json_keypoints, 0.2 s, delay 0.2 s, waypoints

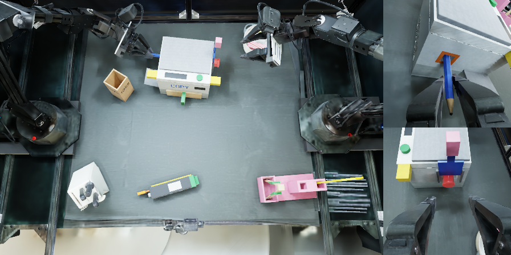R 200 -169 172, 9 79 -61, 99 -10 1, 42. L 241 129 74, -32 -85 -41, -88 11 46, 10. Camera -236 -4 906, 25 0 -97, -1 -100 0
{"right": {"points": [189.8, -263.5, 245.5, 169.3, -165.9, 171.9, 231.4, -172.2, 172.7]}, "left": {"points": [279.3, 231.2, 123.9, 227.5, 130.7, 81.0, 253.8, 127.4, 67.4]}}

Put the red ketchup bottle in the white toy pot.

{"right": {"points": [192.1, -251.1, 201.3, 172.2, -150.9, 130.9, 234.9, -158.7, 130.4]}, "left": {"points": [278.9, 231.1, 123.8, 231.5, 130.3, 78.1, 249.2, 128.1, 69.0]}}
